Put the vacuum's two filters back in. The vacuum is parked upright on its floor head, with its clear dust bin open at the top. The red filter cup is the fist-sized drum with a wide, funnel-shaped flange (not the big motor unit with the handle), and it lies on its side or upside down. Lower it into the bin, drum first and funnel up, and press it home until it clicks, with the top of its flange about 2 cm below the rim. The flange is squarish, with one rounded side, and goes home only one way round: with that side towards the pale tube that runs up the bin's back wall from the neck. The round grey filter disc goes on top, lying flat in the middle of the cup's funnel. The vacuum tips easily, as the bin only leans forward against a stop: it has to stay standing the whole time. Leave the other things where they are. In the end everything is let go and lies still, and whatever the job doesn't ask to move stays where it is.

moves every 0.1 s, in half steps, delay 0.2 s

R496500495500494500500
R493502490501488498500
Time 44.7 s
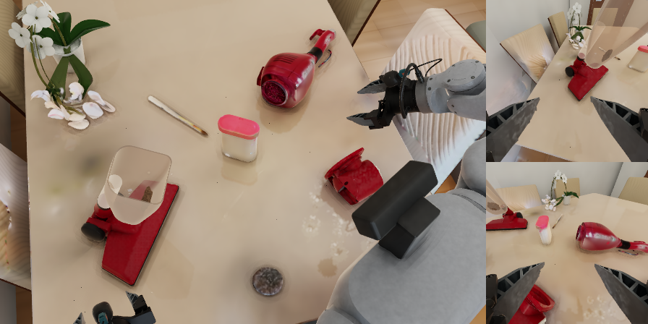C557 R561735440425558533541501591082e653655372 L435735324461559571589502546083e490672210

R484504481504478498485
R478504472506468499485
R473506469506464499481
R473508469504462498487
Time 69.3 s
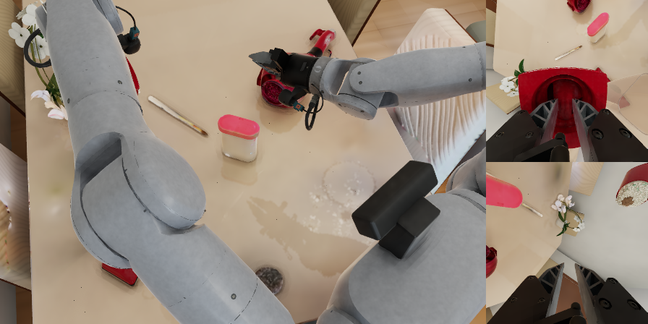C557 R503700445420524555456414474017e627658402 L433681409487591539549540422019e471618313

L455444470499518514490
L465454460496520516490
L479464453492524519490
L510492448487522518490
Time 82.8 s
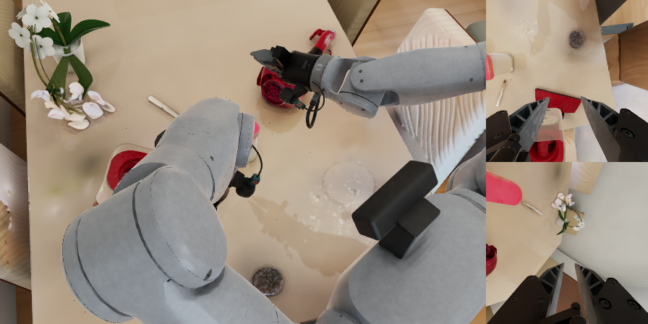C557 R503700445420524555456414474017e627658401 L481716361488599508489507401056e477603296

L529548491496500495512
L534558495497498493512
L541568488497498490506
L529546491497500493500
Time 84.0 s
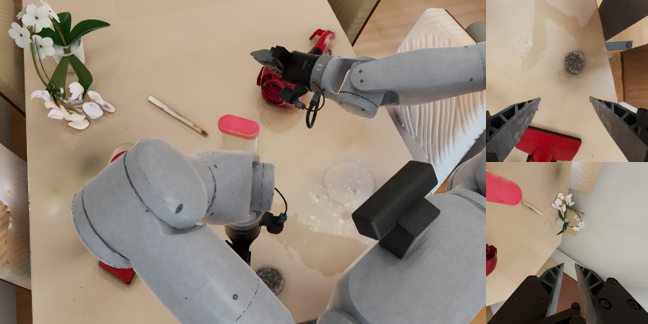C557 R503700445420524555456414474017e627658401 L498748356499600504491504400079e472620315

L523540485496502499500e494536523
L525538489497504498500
L527538487497504498500
L519532491498502499500
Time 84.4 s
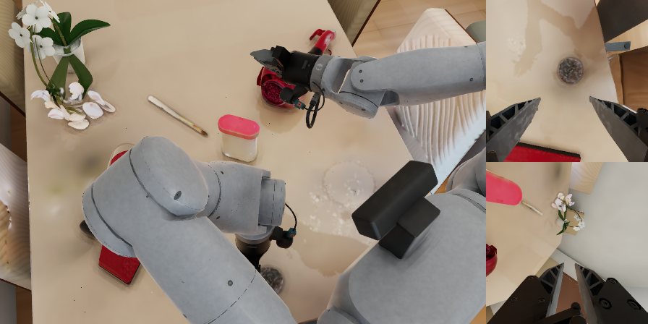C557 R503700445420524555456414474017e627658401 L503757353500600502489502401079e471628321

L514528491497502500500
L510520493
L508516496
L507514497500502500500
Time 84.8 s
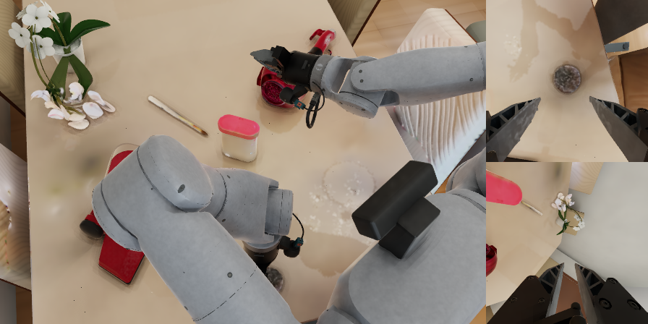C557 R503700445420524555456414474017e627658401 L506762351500600500488500401079e472632324

L508512496
L507512497
L508512496497502500500
L505512496
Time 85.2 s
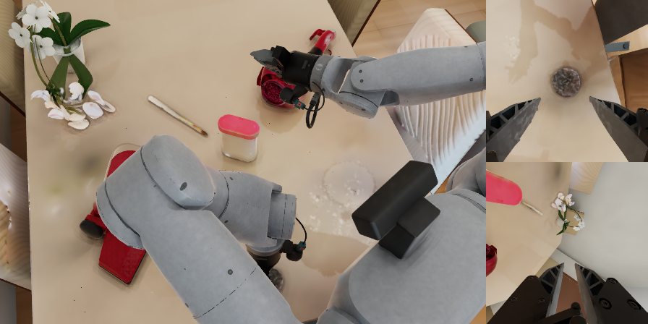C557 R503700445420524555456414474017e627658401 L507764351500600501487501401079e472634326

L505510496
L503506500
L503504500e510496507
Le508496506
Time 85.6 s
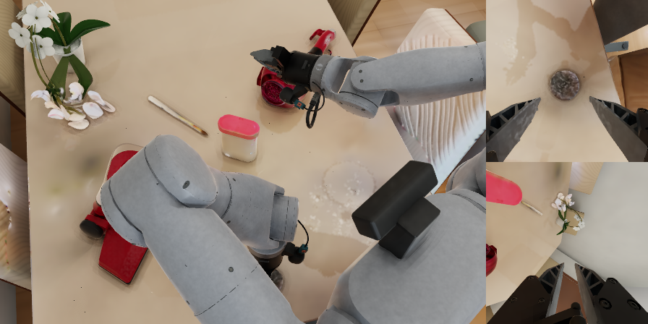C557 R503700445420524555456414474017e627658401 L508766350500600500486500401079e473635327

hold
L504500501
L504500501
hold
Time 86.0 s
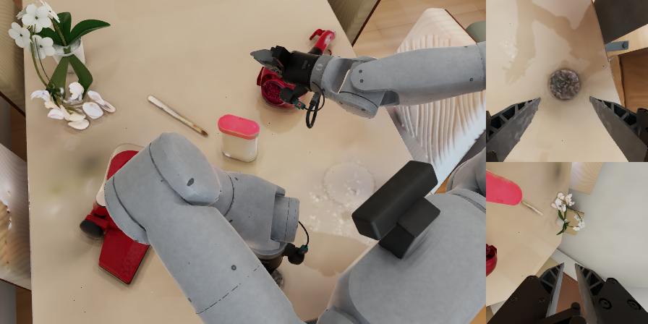C557 R503700445420524555456414474017e627658401 L507766350499600500486499401079e474635328

hold
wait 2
L502504501
L503508500
L506512499
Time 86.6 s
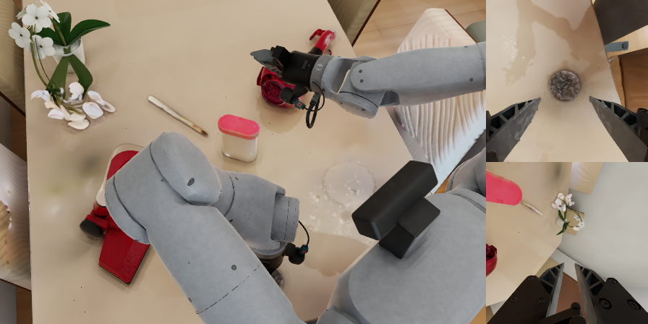C557 R503700445420524555456414474017e627658401 L508766350499600500486500401079e474635328

L504512498
L502512497
L501514498
L501514498e513502512
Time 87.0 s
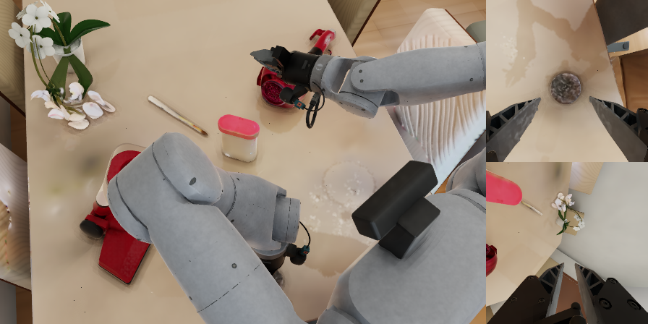C557 R503700445420524555456414474017e627658401 L509768350500600500486500401079e475637329

L501512498e518500513
L501510498
L502510501
L504512498
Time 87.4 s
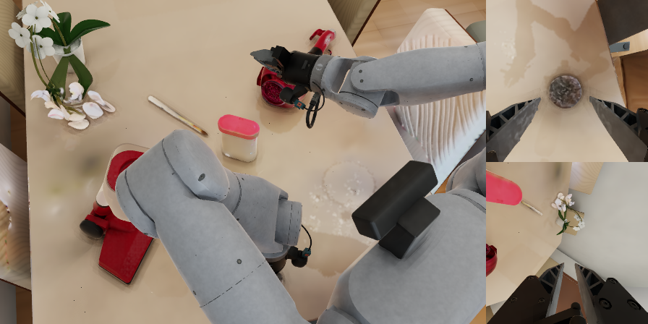C557 R503700445420524555456414474017e627658401 L509770350499600500486500401079e477638331

L504514498500500497500
L502514497e515502511
L503512500e518500513
L500510500
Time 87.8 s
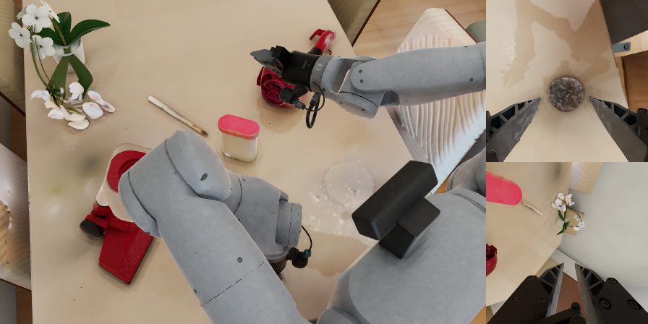C557 R503700445420524555456414474017e627658401 L510773350501600500486500401079e478639332

L500510500
L501512496
L500512497
L501510498
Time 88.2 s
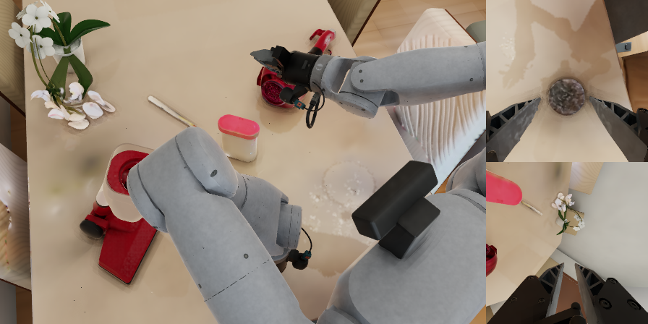C557 R503700445420524555456414474017e627658401 L510774350501600500486500401079e479640333

L501506498e510500507
Le511498505
hold
hold
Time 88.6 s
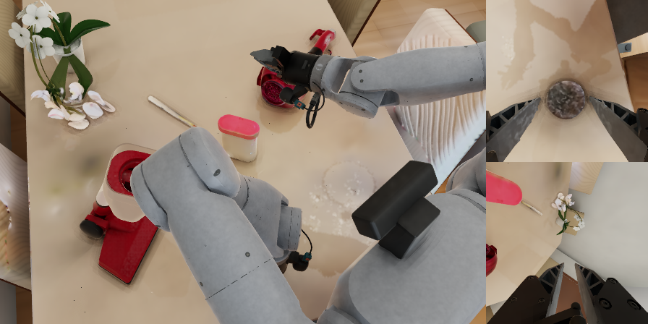C557 R503700445420524555456414474017e627658401 L511776350501600499486500401079e480641334

hold
L500500500500500500494
L500500500500500500494
L500500500500500500488
L500500500500500500488
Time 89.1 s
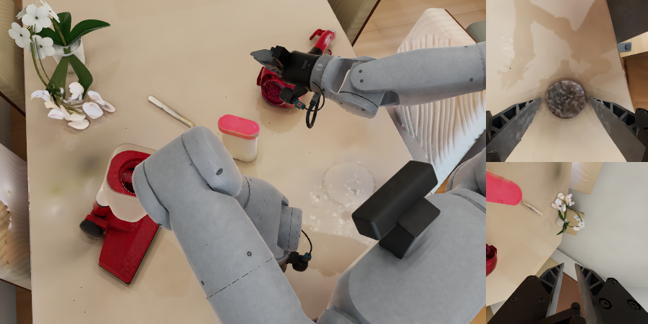C557 R503700445420524555456414474017e627658401 L511776350501600500486500401074e481641334

L500500500500500500488
L500500500500500500488
L500500500500500500488
L500500500500500500488
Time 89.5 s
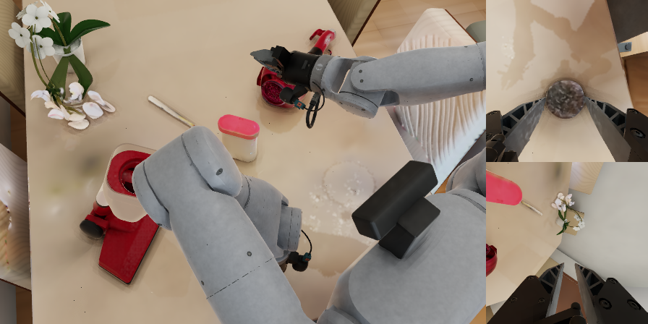C557 R503700445420524555456414474017e627658401 L511776350501600500486500401061e481641334

L500500500500500500494
L500500500500500500494
L500500500500500500494
L500500500500500500504
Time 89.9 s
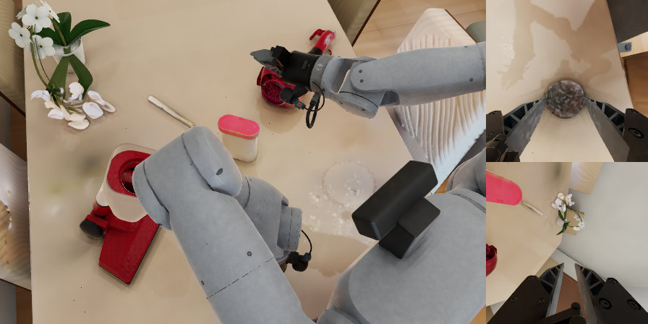C557 R503700445420524555456414474017e627658401 L511776350501600500486500401060e481640334

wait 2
L499484502
L499468502
L493440507
L485418514503502500500
L466406530507504497500
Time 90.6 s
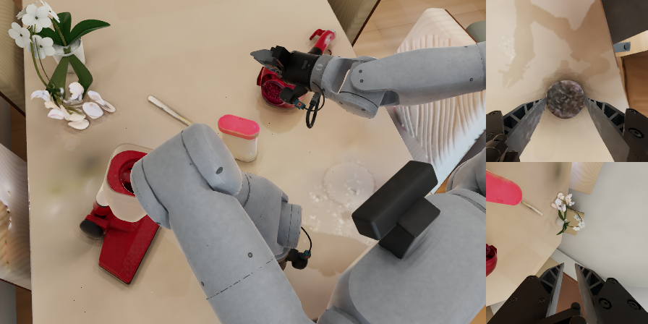C557 R503700445420524555456414474017e627658401 L510770350501600499486499401060e480634331

L454404536507506497500
L445404542508504499500
L447404543510504500500
L446402540509500504500
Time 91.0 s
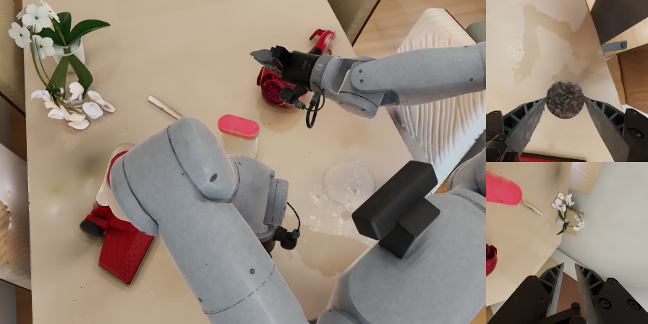C557 R503700445420524555456414474017e627658401 L502751356503600502482502402060e479620321

L446400537509498509500
L450396538509496514500
L451396537510496517500e511456444
L451396537510494517500e511462447
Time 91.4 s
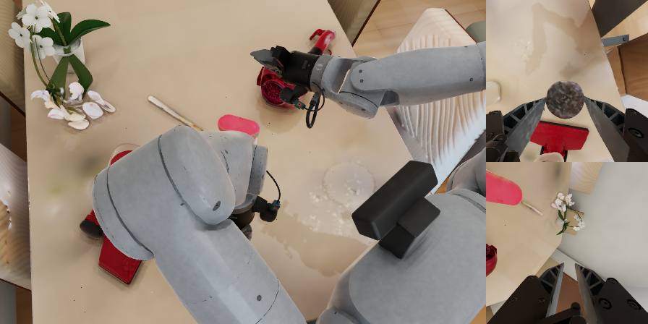C557 R503700445420524555456414474017e627658401 L491731362497600506483505402060e480608309

L449396537510492517500
L444400533510494517500
L441406531510494517500
L437432526507496517500
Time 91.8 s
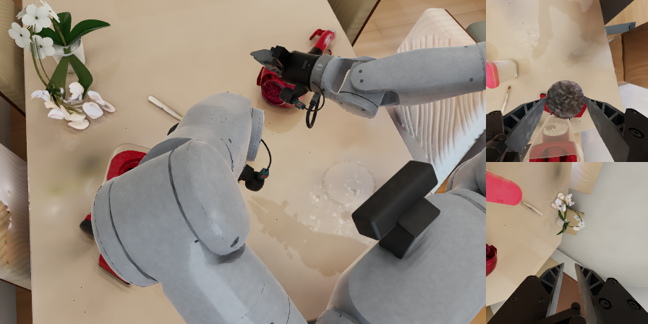C557 R503700445420524555456414474017e627658401 L481711368485598511486509401060e483601301

L434454519507498515500
L436466513505500514500
L440472511503500512500
L450480508503498510500
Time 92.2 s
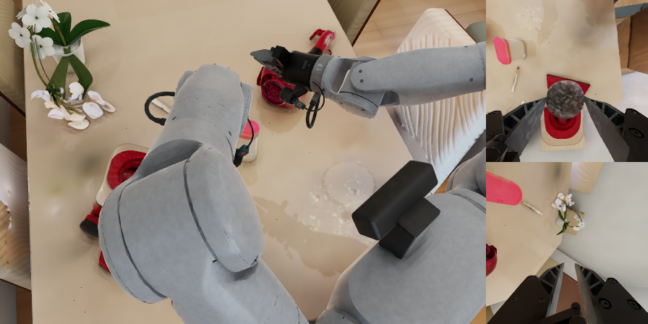C557 R503700445420524555456414474017e627658401 L468700372474595515486511402060e486598297

L458484504503498507500
L465488504503500507500
L472490505
L480492503e489504495
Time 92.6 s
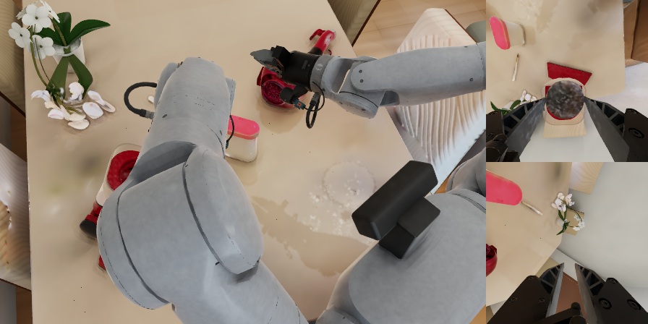C557 R503700445420524555456414474017e627658401 L459697374469594516485512402060e485598296

L483494503500500503500
L489498502
L489498502500500503500
L487498501
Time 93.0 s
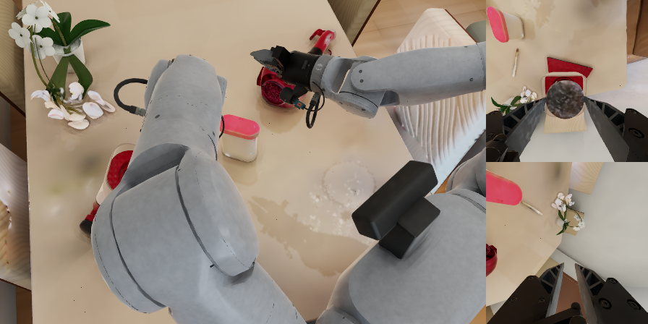C557 R503700445420524555456414474017e627658401 L456696374467593517485512402060e485598295

L489496502500500503500
L489496502
L489498502502500501500
L493500500
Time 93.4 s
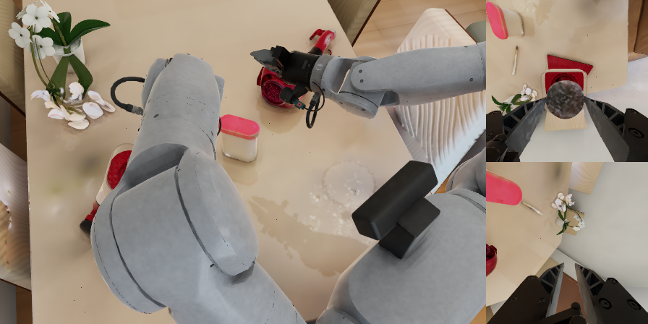C557 R503700445420524555456414474017e627658401 L454695374466592517485512402060e484598295

hold
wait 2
L496508502
L493516503
L486530505500500503500
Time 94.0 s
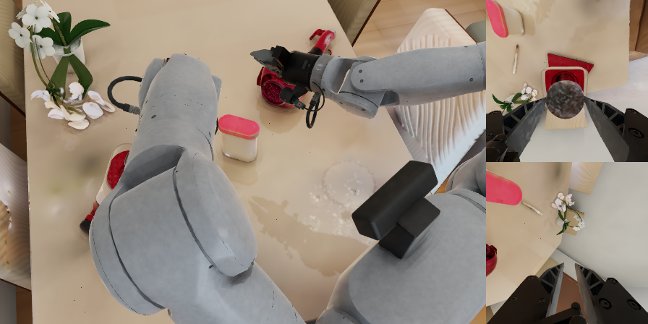C557 R503700445420524555456414474017e627658401 L453695375465592518484513402060e484599296

L481540509
L483542507
L483536507
L485528507
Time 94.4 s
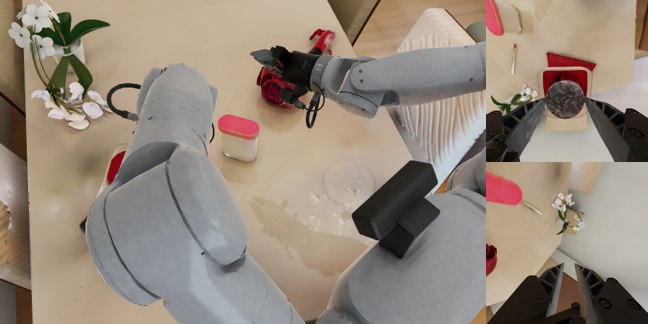C557 R503700445420524555456414474017e627658401 L450702376465592518484513402060e482601299

L490516503
L492512501
L490514503
L490514503
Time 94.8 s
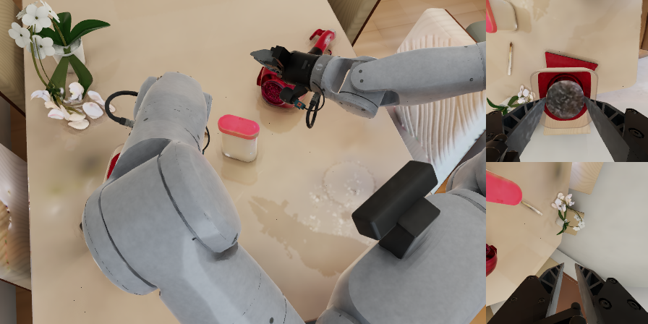C557 R503700445420524555456414474017e627658401 L449706377465592518484513402060e480603302

L492512504
L492510504
L493506503
L493506503
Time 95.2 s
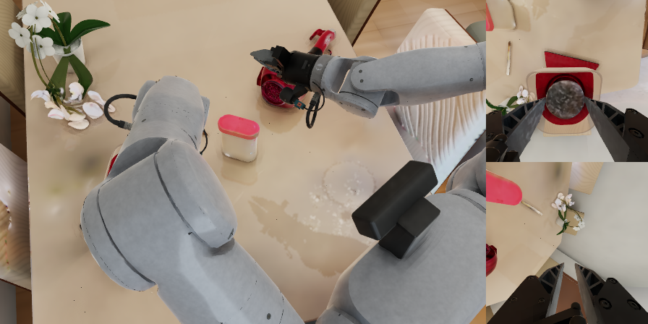C557 R503700445420524555456414474017e627658401 L448709377465592518484513402060e480604303

L492508504
L492508501
L494504501
L496500502
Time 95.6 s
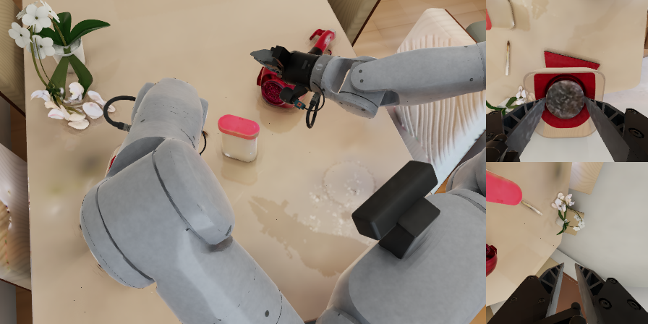C557 R503700445420524555456414474017e627658401 L447710378465592518484513402060e479605304

hold
hold
hold
hold
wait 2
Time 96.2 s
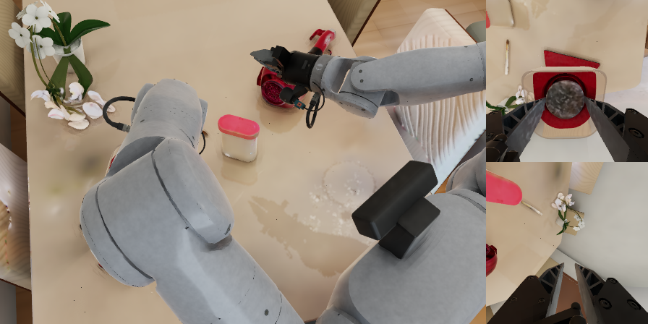C557 R503700445420524555456414474017e627658401 L447710378465592518484513402060e479605304

L500500500499502502514
L500500500499502502506
hold
hold
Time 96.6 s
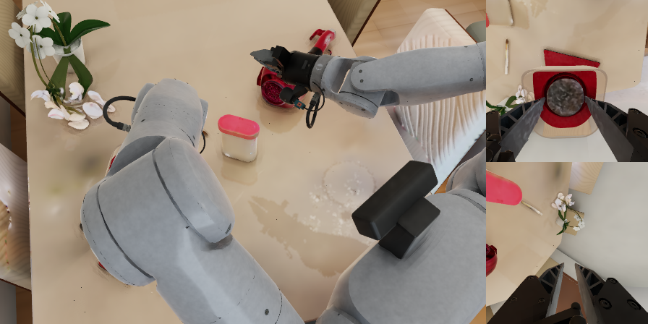C557 R503700445420524555456414474017e627658401 L447710378464592518484513402069e479605304

hold
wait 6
L504492498
L508484496
L514468495
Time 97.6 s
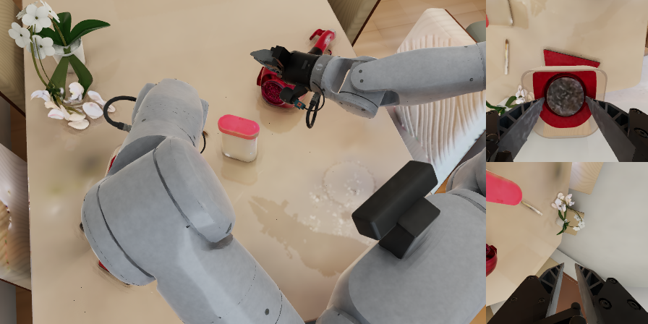C557 R503700445420524555456414474017e627658401 L447710377464591518483512402066e480605304

L520456492
L526442491502500497500
L527434490
L524438490
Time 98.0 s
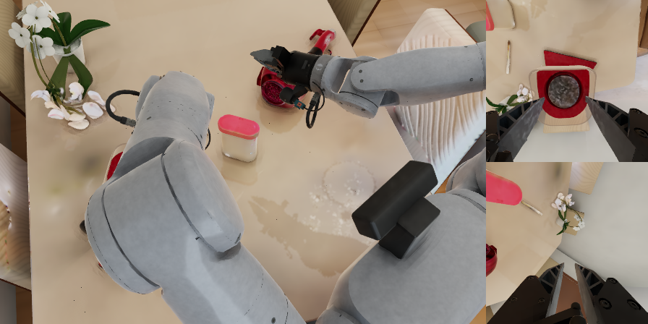C557 R503700445420524555456414474017e627658401 L450702375464592517484512402066e482601300

L525446493
L518462496
L513472499
L508486499
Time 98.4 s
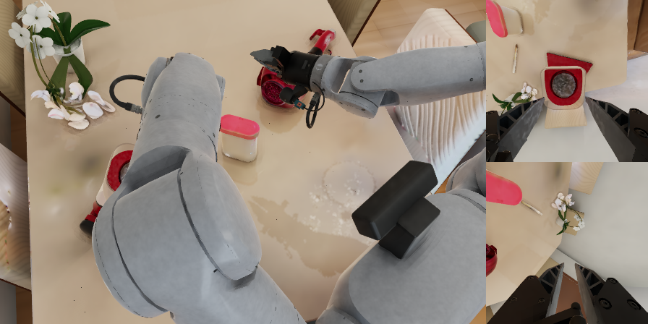C557 R503700445420524555456414474017e627658401 L454692374464592518484513402066e485597294

L504494501
hold
hold
hold
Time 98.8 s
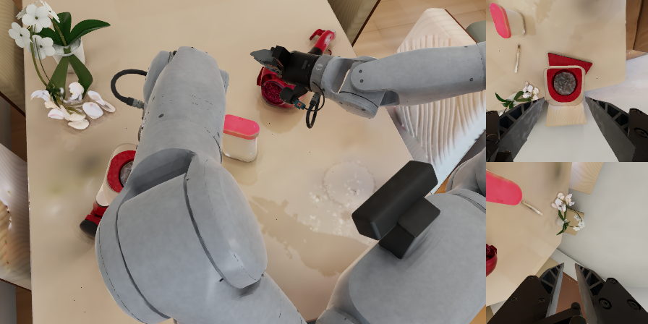C557 R503700445420524555456414474017e627658401 L455690373464592518484513402066e486597293

hold
hold
hold
hold
hold
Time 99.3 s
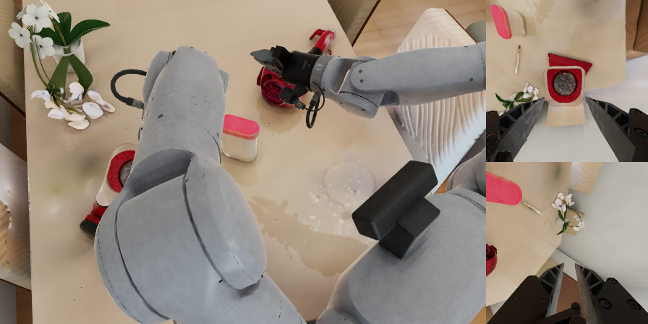C557 R503700445420524555456414474017e627658401 L455690373465592518484513402066e486597292

hold
hold
hold
hold
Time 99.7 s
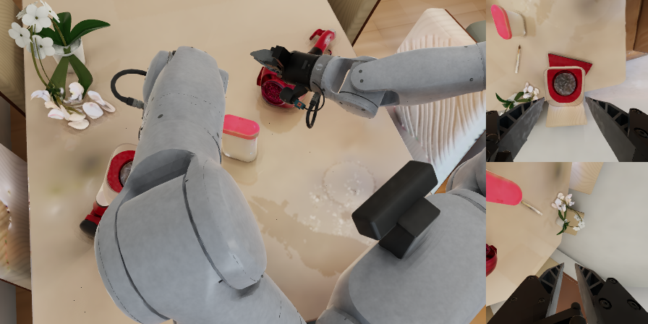C557 R503700445420524555456414474017e627658401 L455690373465592518484513402066e486597292

done
